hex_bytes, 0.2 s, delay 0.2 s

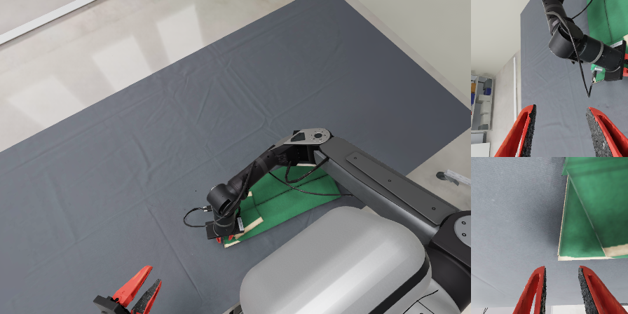R -34 883 36, -2 94 -35, 98 9 19, 25. L -158 541 -48, 41 51 76, 24 75 -62, 39. Camera 926, 0 94 33, 100 0 0

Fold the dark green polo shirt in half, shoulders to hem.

80D80481A800800800C2580080080080080080096C
